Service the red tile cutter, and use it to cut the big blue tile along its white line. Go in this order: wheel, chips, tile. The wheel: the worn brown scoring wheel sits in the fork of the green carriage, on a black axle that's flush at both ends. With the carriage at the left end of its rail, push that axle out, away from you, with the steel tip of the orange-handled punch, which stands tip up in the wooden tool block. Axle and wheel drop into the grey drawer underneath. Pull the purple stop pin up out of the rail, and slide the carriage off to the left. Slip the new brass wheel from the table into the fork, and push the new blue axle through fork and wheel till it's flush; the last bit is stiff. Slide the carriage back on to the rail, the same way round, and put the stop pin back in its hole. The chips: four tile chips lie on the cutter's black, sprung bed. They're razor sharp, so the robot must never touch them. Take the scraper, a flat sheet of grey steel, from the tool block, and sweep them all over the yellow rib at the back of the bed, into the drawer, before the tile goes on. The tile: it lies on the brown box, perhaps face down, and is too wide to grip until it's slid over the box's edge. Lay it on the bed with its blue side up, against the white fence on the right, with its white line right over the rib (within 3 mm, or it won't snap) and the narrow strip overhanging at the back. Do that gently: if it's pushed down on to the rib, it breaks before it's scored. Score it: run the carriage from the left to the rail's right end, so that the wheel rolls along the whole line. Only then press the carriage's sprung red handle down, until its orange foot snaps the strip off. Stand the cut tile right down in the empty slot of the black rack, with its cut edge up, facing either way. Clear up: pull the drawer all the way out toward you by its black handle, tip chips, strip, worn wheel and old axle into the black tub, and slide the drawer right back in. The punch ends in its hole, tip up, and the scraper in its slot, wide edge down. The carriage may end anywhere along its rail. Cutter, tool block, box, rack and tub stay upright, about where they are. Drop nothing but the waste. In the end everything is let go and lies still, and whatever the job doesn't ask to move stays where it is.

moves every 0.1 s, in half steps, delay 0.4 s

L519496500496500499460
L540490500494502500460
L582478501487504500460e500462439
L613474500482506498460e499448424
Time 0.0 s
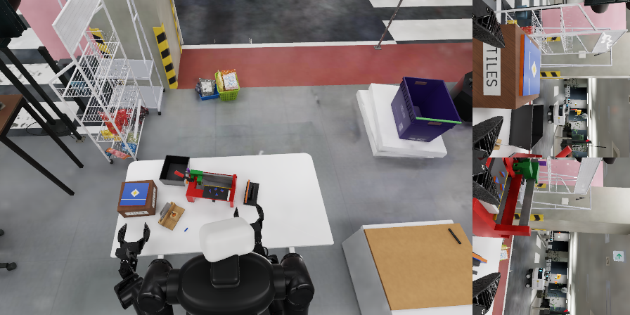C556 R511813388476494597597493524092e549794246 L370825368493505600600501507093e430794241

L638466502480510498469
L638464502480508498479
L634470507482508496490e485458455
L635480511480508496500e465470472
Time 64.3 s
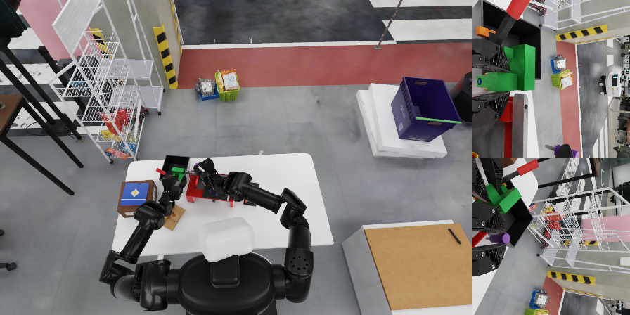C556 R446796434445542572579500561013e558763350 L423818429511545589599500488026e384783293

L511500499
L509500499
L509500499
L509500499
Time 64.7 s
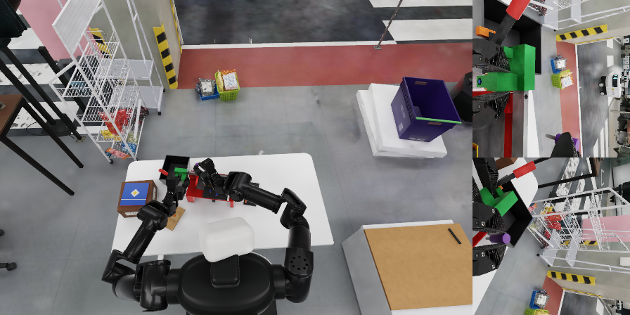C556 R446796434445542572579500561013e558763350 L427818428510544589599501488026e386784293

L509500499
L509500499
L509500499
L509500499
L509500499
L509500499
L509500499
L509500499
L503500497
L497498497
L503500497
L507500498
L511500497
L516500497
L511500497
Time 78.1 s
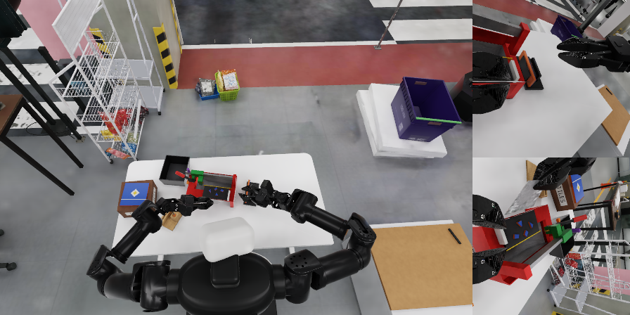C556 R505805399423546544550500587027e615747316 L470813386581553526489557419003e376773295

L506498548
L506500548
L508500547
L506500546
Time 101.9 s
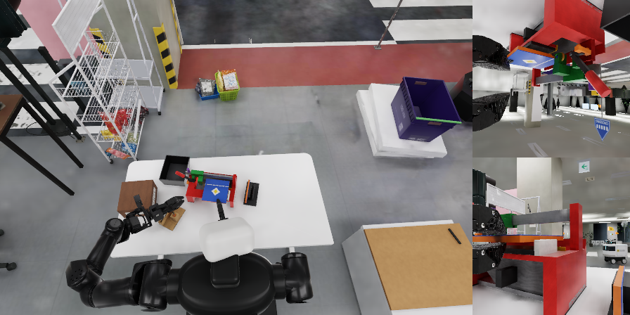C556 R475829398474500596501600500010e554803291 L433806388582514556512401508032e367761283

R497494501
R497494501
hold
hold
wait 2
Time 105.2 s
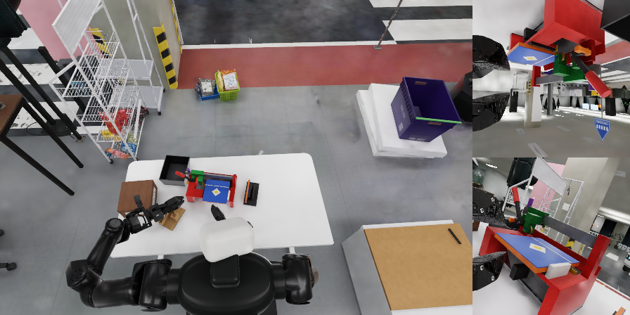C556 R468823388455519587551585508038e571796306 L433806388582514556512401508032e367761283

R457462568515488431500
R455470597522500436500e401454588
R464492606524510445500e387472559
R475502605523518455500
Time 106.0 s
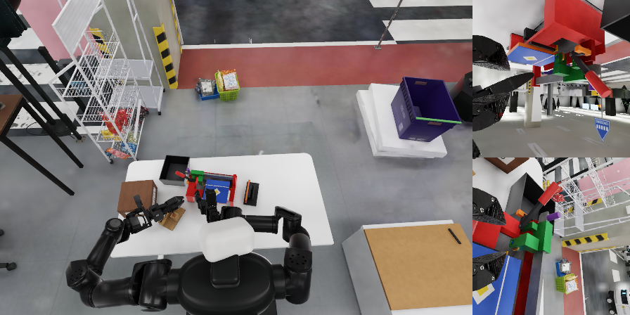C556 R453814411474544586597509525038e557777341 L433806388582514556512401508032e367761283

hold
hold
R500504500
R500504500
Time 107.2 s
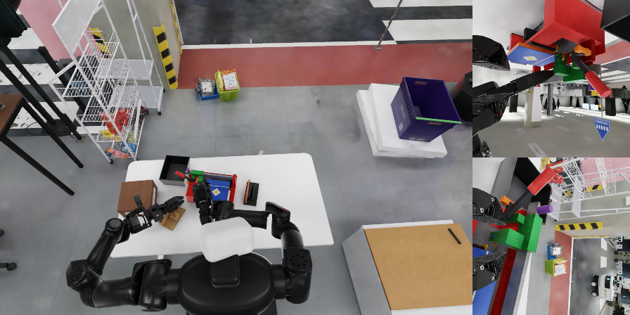C556 R451815417481542589598500522038e547774343 L433806388582514556512401508032e367761283

R527504513502504501500
R535500503
R538502499500504500500
R547502496
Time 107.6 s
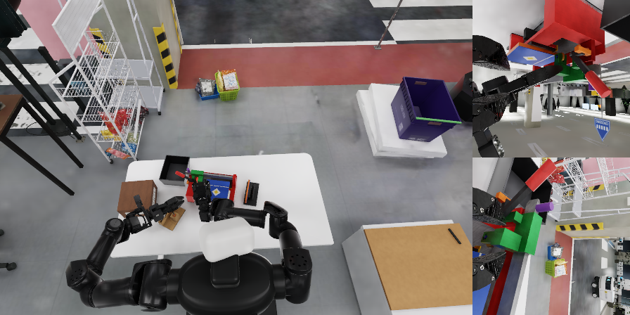C556 R450819423481543588598499522038e546774343 L433806388582514556512401508032e367761283

R558502495500506500500
R564504495500506500500
R565502493
R565502493500504500500
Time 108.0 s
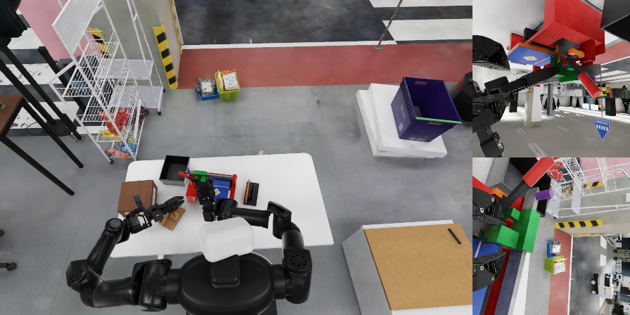C556 R457818423481542589598500520039e552774343 L433806388582514556512401508032e367761283

R565504493500506500500e550510480
R563502493e550512476
R565502493498506499500
R565502493
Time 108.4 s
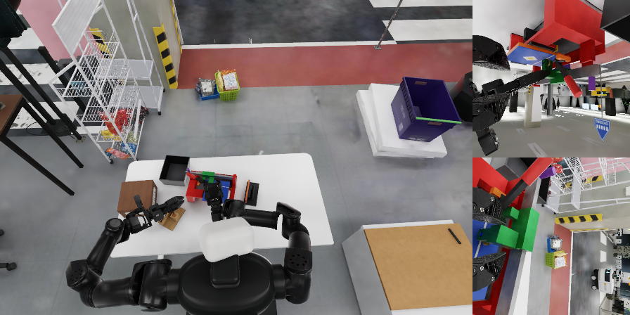C556 R469818421484542589598500518039e562775341 L433806388582514556512401508032e367761283

R563500493500504500500
R556502495
R547500496
R537500497
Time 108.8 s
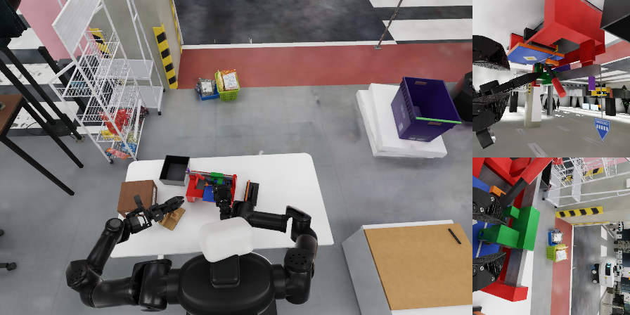C556 R481818420487542590599500515040e571775338 L433806388582514556512401508032e367761283

R530500497
R518500497e512506487
R509500499e503508490
R504500499
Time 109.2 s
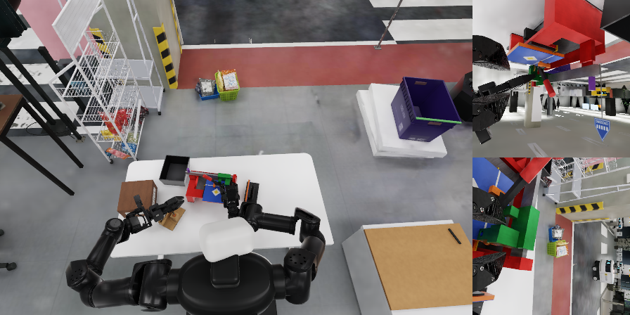C556 R490819419488542590599500514040e579774335 L433806388582514556512401508032e367761283

R504500501
R504500501
R504500501
R504500501
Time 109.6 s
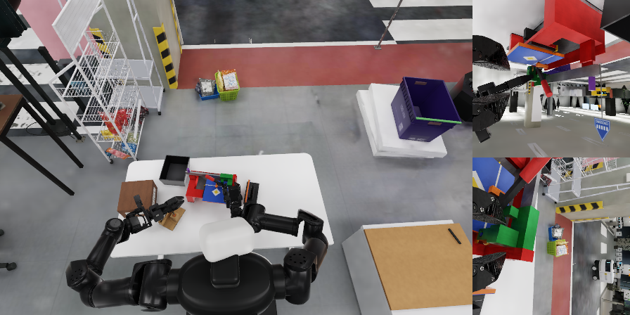C556 R492818418487542590599500514040e581775334 L433806388582514556512401508032e367761283

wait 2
R504496489
R503490478
R486472464504500499500
R470454455506500500500
R429432473513494504460
R395416494519488506460
R387408506522488505470e426516521
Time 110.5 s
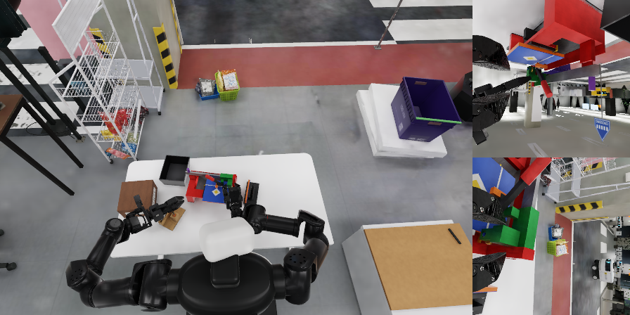C556 R492816415489541591599499513040e580775334 L433806388582514556512401508032e367761283

R390410509522488505489e422518515
R405452541517492507500
R420492573511494504500
R449528568
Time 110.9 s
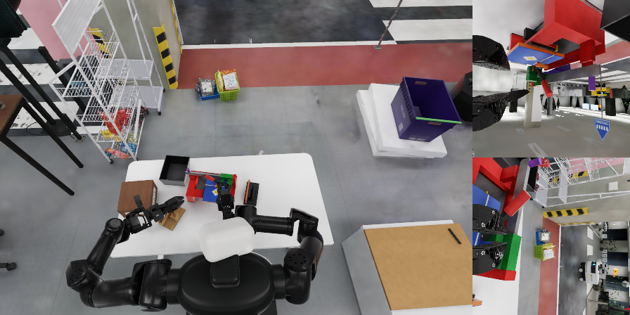C556 R477800413484530594599498517000e572776337 L433806388582514556512401508032e367761283

R463538545
R469546519
R470544503
R471540497
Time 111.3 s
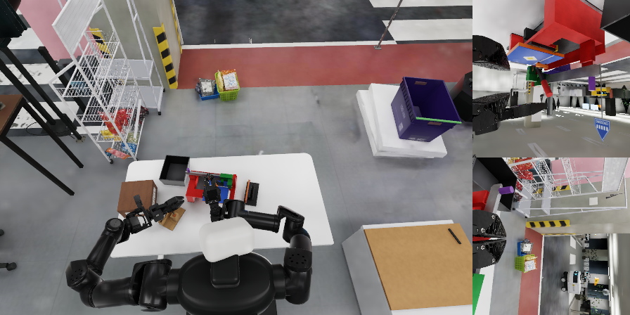C556 R461796424479521596598500521000e559778339 L433806388582514556512401508032e367761283

R473538498
R478534497
R481534494
R483536495
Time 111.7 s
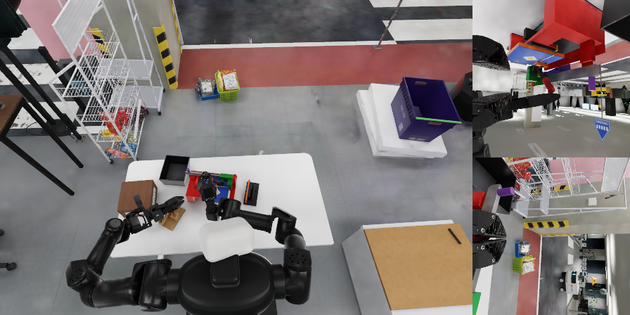C556 R456803427479520596598500521000e552780339 L433806388582514556512401508032e367761283

R483538495
R488530492
R492520491
R501508490
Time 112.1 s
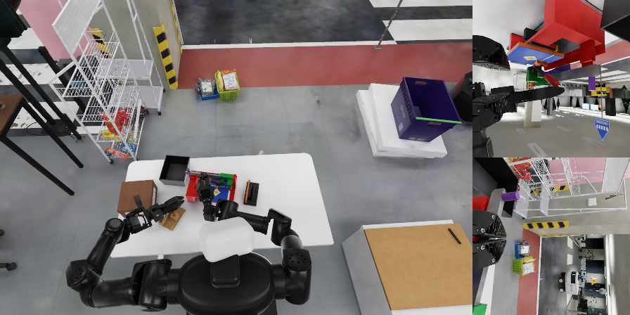C556 R453807428479519596598500521000e548781338 L433806388582514556512401508032e367761283

R507498490
R520476490
R530454491
R533436481 L509510499501492498500
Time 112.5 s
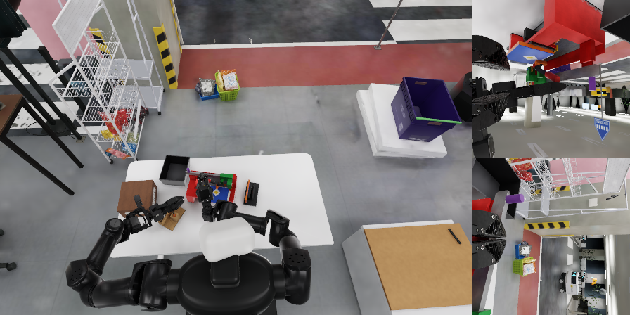C556 R453808428479519596598500521000e548781337 L433806388582514556512401508032e367761283

R532430472 L520520498503486499500
R525442433497496510530 L548544486503474497500
R526456399494494519530 L567558488506462495500
R532502391479484546525 L586568473503456490500
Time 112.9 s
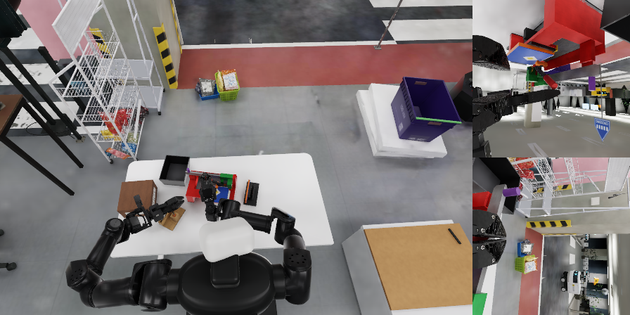C556 R460801426481521596598499520000e555780338 L433807389580514558512401508032e368762280

R543536403466478567510e617544396 L589560478506452489500
R560560416461480571500e619536376 L596554476508448488500
R557558417460480573500 L601546479508444488500
R561560421460482573500 L605538485506444487500
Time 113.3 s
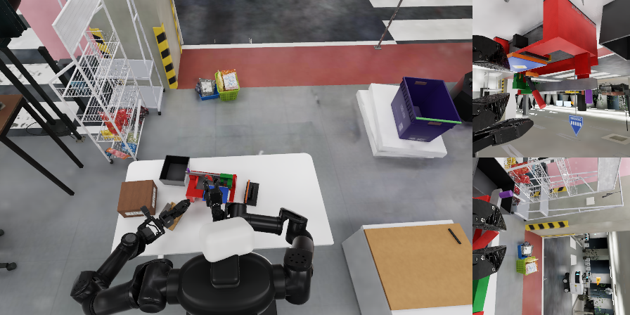C556 R466793410471523593595518525027e570780332 L442818389563511577510401506032e376772268

R561558421462482574500 L605532491506444487500
R559558420463482572500 L573520515503466490500e646548502
R560558422461482571500 L546508533500488492500
R552548435468484563500 L504498539
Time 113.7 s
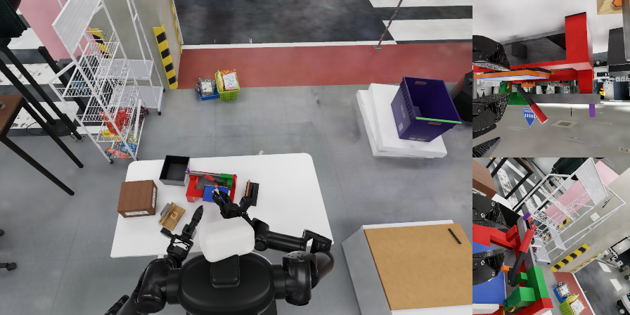C556 R478804394444524579566570525029e592783312 L459828386528503596505400501032e402791255

R548544448473486552500 L503498524
R534530467481492534500 L501498511e483504522
R522520484490496520500e504500482 L500498506e479502521
R505504491497498510500e498506487 L506496502
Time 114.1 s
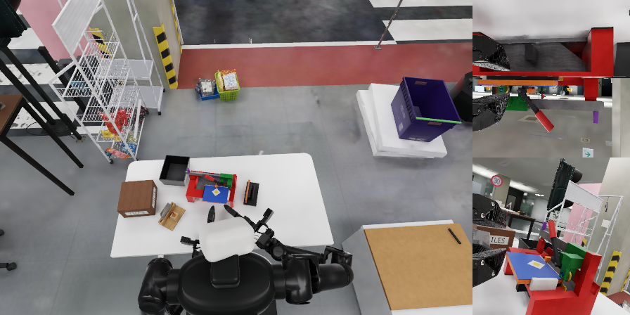C556 R489814378425508565518598509029e605777298 L469831390513500599500400500032e423799254

L504496501
R497496501
R494494498
R494494498
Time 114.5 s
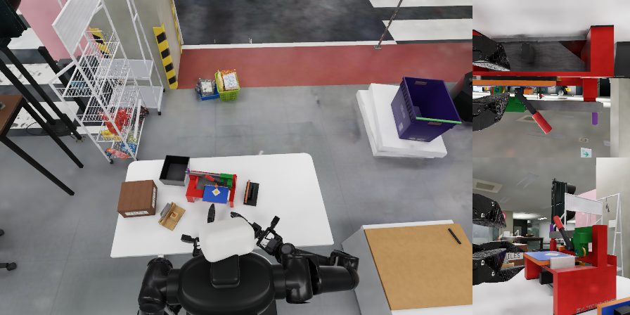C556 R494819373421501561501600500029e608774295 L469831391513501599500400501032e422800257

R496494499
hold
hold
hold
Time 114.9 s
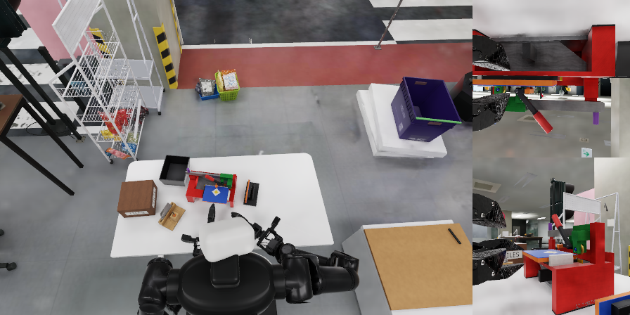C556 R494819374421501562501600500029e608774294 L469831391513500599500400500032e422800257

hold
L501500509
L505500518
L507500532
L508502540
L506500533e494508538
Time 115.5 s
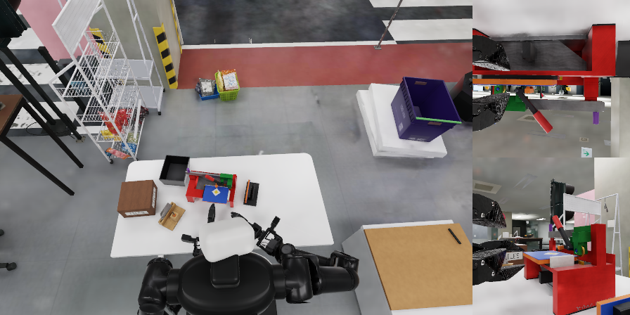C556 R494818373421501562501600500029e608774294 L469831392513500599500400500032e422800259

L502500521e488504532
L506502508502502501468
L504504501500500500468
L502504501497500501477
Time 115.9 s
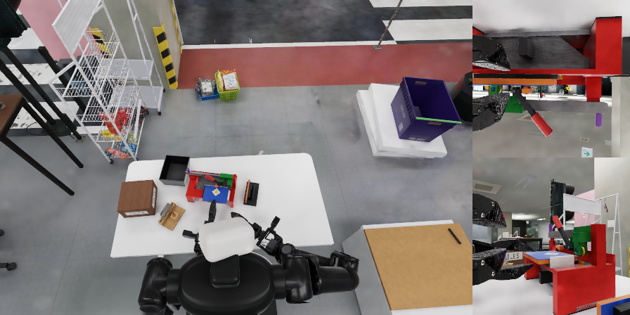C556 R494818373421501562501600500029e608774294 L470830398512500599499400500032e423802263

L502502501500500500490e494500506
L503502499500500500490
L503502499500500500490
L496500499500508500490
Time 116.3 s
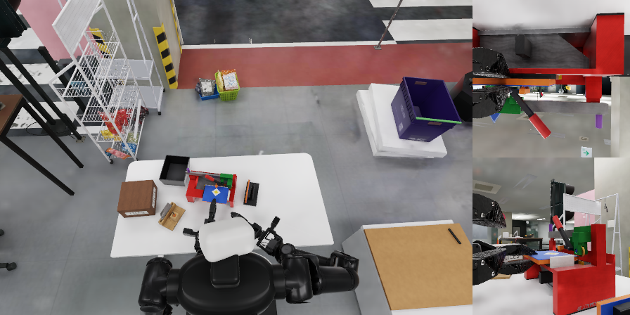C556 R494818373421501562501600500029e608774294 L470831399512500599500400500010e422802266

L490500497500514500490
L477498493499528502490
L465498491500538500490
L451496482499546502490
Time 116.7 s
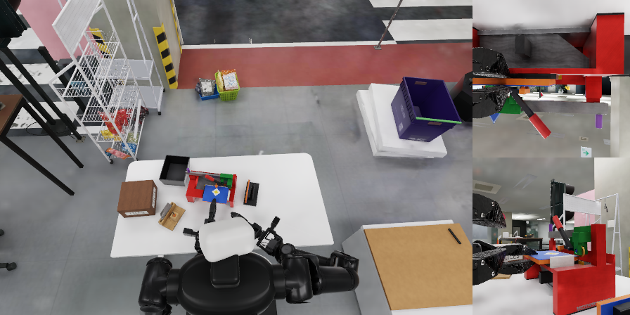C556 R494818373421501562501600500029e608774294 L470830399514500599499400500010e418801267

L446494477499550504490
L458466460501556504490
L472438449503560503490
L502438448504548501490
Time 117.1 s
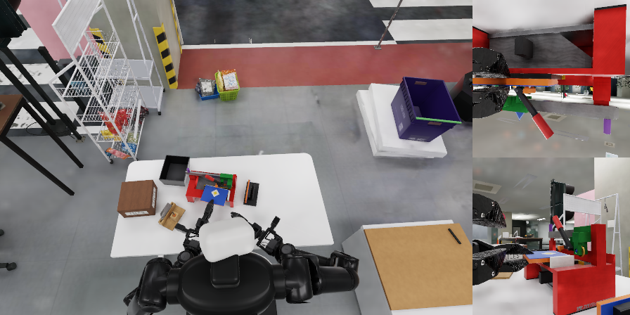C556 R494818373421501562501600500029e608774294 L466830396539500592498400501010e400794270

L519454454503534503490
L528472463502522501490
L519482479503514499490
L507490492
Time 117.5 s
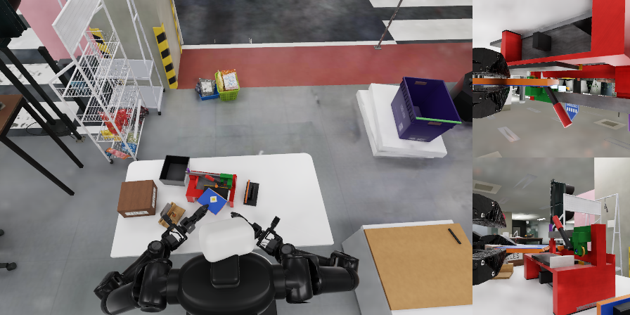C556 R494818373421501562501600500029e608774294 L462822386572501570500400501010e380780276

L499494502
L496496505e504504495
L497496503e504504495
L496496505
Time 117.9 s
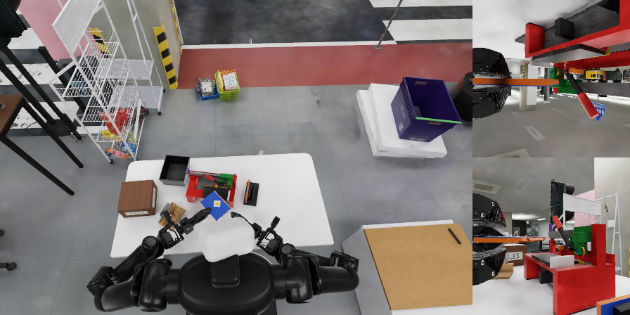C556 R494818373421501562501600500029e608774294 L467819379580501560500400500010e376776278

L496496505
L497498503
hold
hold
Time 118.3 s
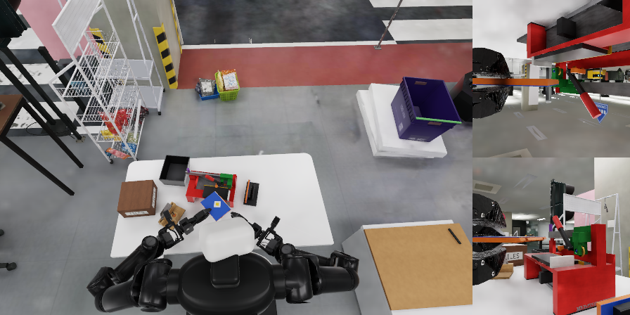C556 R494818373421501562501600500029e608774294 L467819379580501560501400500010e377776278

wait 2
R489502509500498500500
R480502517
R462502534500494500500
R448502546500492500500
R448498551502492501500
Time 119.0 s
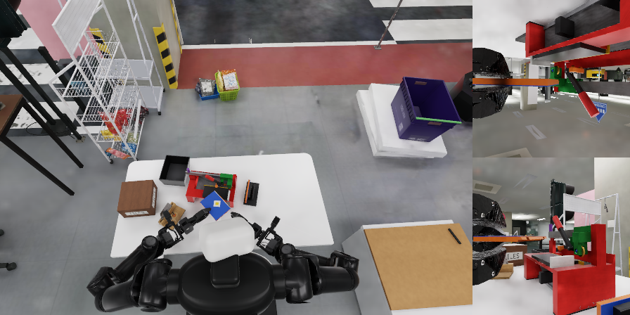C556 R493818374421500561501600500029e607776295 L467819380580500560500400500010e377776278

R455500544502494501500
R471504533501496498500
R481504519
R493504508501498498470
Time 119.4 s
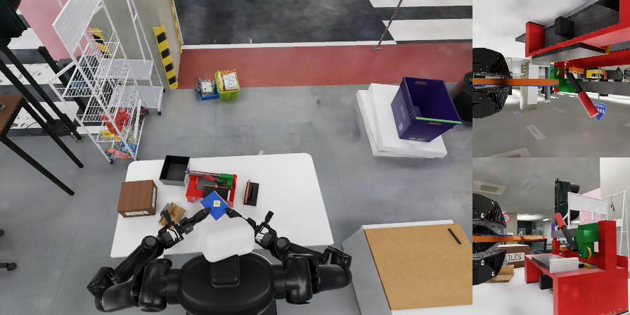C556 R483818381418500557500600500029e602780300 L467819380580500560500400500010e377776278

R497504501500498500470
R499504502500500500479
R499504502500500500491
R502502501500500500491
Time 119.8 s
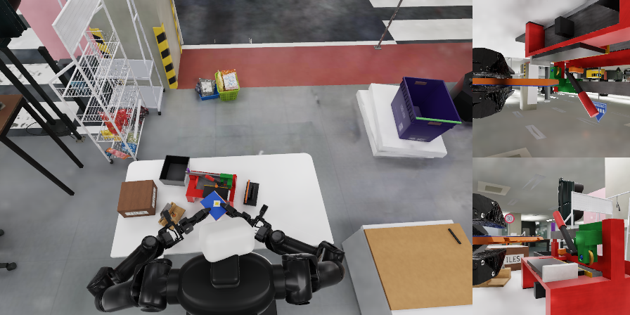C556 R479818386417500555500600501021e598782304 L467818380580500560500400500010e377776278

R502502501499500497491
hold
hold
hold
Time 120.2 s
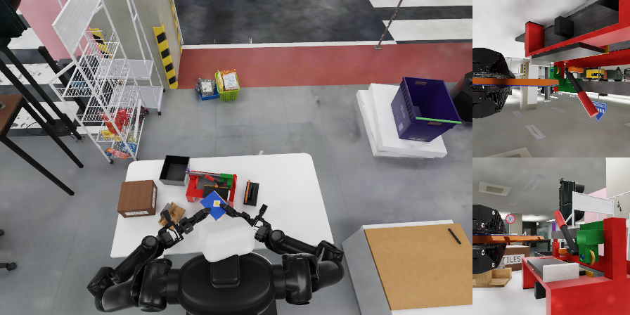C556 R478818386417500555500600501010e597783305 L467818380580500560500400500010e377776278

hold
L500500500500500500522
L500500500500500500522
L500498500500500500519
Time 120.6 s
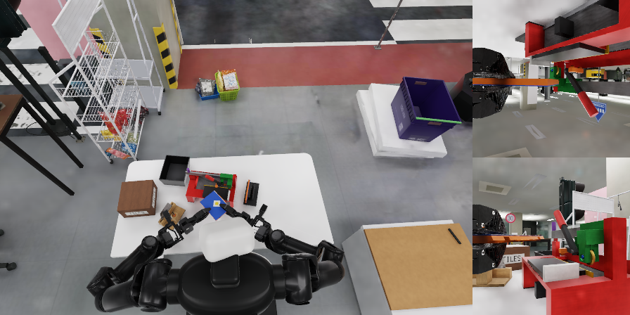C556 R478818386417500555501600500010e597782305 L467818380580500560500400500010e377776278

L498500499500500500508
L490500493
L481502488
L467502477
L459502470
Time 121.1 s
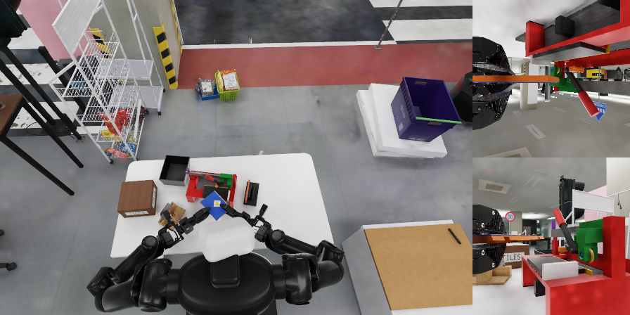C556 R479819386417501555501600500010e598782305 L467818380580500560500400500030e376776277

R514494496505504491491 L464504476
R530488493506508481491 L474504483
R562474484511516464491 L488500492
R584460478516522448491 L495502496
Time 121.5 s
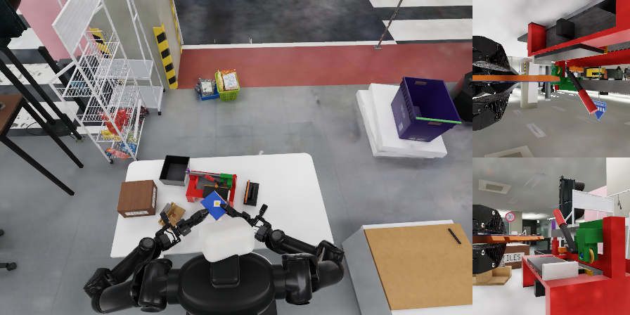C556 R479819386417501555501600500010e599781304 L462818376580499560499400500031e374773276

R594452469518524443491 L498500499
R592452466519524441491
R584466478517524440491 L501506504505496512500
R578476493516524442491 L501512509510492522500
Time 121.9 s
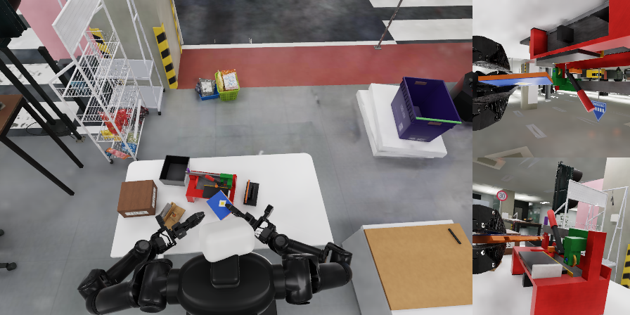C556 R491815385427517566529596506010e606775300 L459818373580500560500400500031e372769274

R562494524519526441491 L509524511520486544500
R550512549521526441491e469546511 L512536516529480562500
R533526575521524441491e446570525 L519532514531478567500
R531534594521526440491 L523536514531476567500e546552460
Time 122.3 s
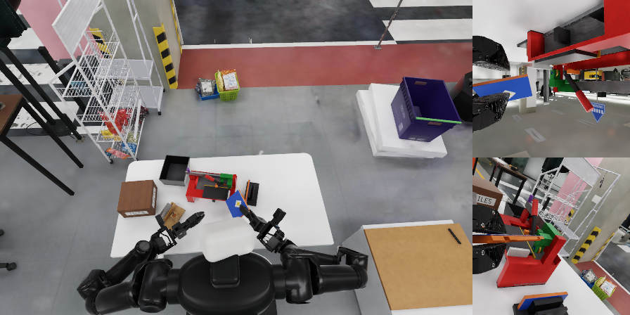C556 R510808381453535581569572509010e613767296 L459820375578504563508400497031e372770273

R524536602523528440491 L525536514533476567500e561568465
R524536602523528440491 L522538517532476565500
R514538582516522455491 L522540517531476567500
R510536568509520471491 L519542519533476569500
